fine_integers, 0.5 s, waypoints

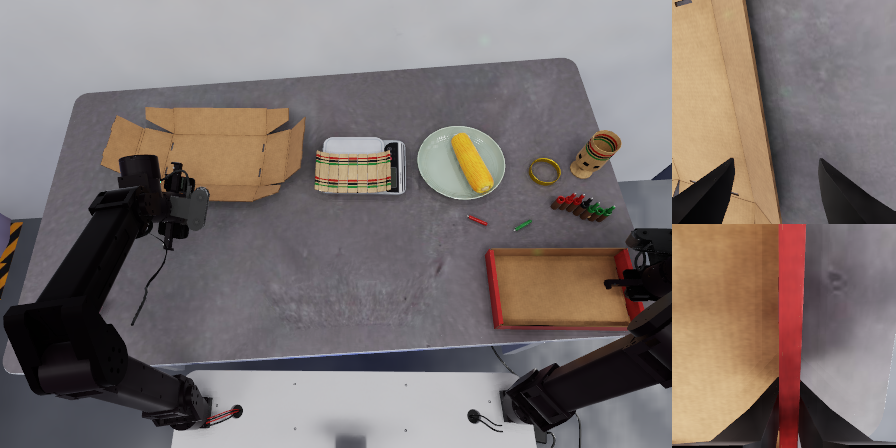R 200 -563 30, 0 -2 -100, -4 -100 2, 8. L 403 336 99, 45 -6 -89, -87 20 -45, 47. Camera 0 -14 878, 41 4 -91, -2 -100 -5
19951,-56312,2971,31222,-678,73,810,40276,33610,9872,-17425,21592,-4822,4727

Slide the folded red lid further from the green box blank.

19599,-57384,2655,31329,-585,-50,0,41857,35543,10018,-18300,20267,-5333,4808
